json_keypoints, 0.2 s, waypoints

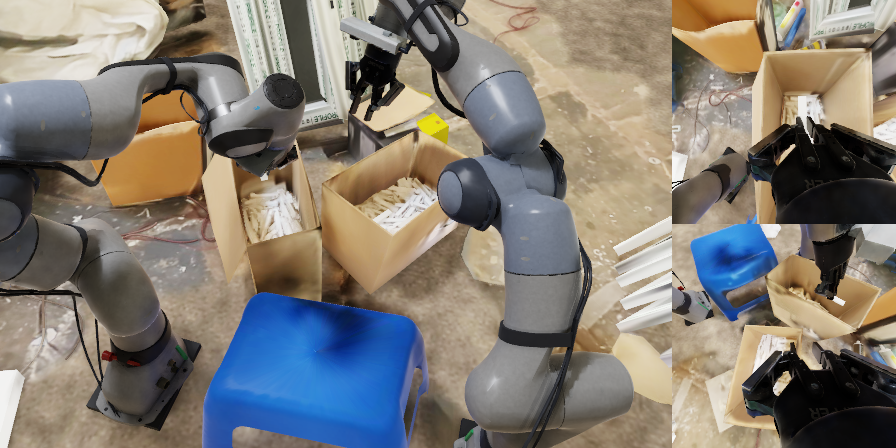R 489 47 409, -49 20 -85, 38 93 0, 36. L 366 235 301, 29 32 -90, 55 -83 -11, 14. Camera -432 -172 1184, 61 18 -77, 28 -96 0
{"right": {"points": [548.0, 23.3, 510.3, 478.3, 21.7, 408.7, 499.4, 73.2, 408.7]}, "left": {"points": [330.2, 196.3, 408.9, 374.9, 220.3, 298.8, 356.2, 248.7, 302.7]}}

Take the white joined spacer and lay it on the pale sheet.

{"right": {"points": [548.0, 23.2, 510.3, 478.3, 21.6, 408.7, 499.4, 73.3, 408.7]}, "left": {"points": [321.1, 196.4, 484.2, 369.6, 211.0, 374.9, 363.0, 229.8, 376.3]}}
